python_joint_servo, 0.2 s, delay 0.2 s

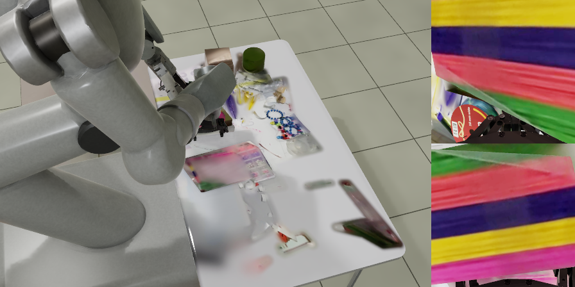R joints 21 -2 -67 -54 -19 43 37, 279 85 45, 3 24 -97, 100 -9 0, 69. L joints -7 48 74 -83 8 18 4, 272 209 37, 49 -25 -84, -87 -12 -47, 0. Camera 58 -763 1101, 17 60 -78, 96 -27 0
right.servo_j([0.369, -0.037, -1.170, -0.947, -0.339, 0.743, 0.649])
right.gripper.move(0.069)
left.servo_j([-0.117, 0.842, 1.286, -1.440, 0.135, 0.308, 0.068])
left.gripper.move(0.000)

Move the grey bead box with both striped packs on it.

right.servo_j([0.371, 0.080, -1.159, -1.045, -0.328, 0.696, 0.693])
left.servo_j([-0.135, 0.730, 1.292, -1.450, 0.148, 0.382, 0.059])
